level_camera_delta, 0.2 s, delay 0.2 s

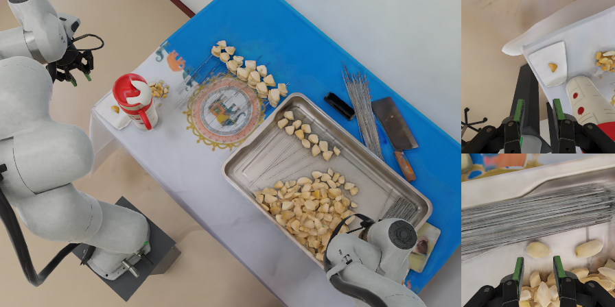R 400 1318 67, 0 100 0, -78 0 -62, 42. L -460 1166 554, 7 98 -16, 92 0 39, 41. Camera 1363, 0 97 26, 100 0 0

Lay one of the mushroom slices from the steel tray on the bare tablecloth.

R502514502500500500501 L500500500500500500501
